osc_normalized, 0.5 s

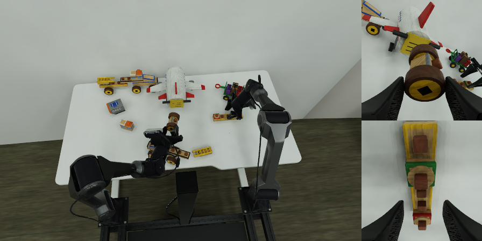R 427 -271 50, -1 34 -94, -100 -2 0, 48. L 293 37 178, 89 -33 -31, -16 -87 46, 51. Camera -145 19 1007, 50 -3 -87, -7 -100 -1

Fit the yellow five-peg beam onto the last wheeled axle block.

[0.004, 0.016, -0.109, 0.000, 0.000, 0.000, 0.01, 0.000, 0.000, 0.000, 0.000, 0.000, 0.000, 0.80]
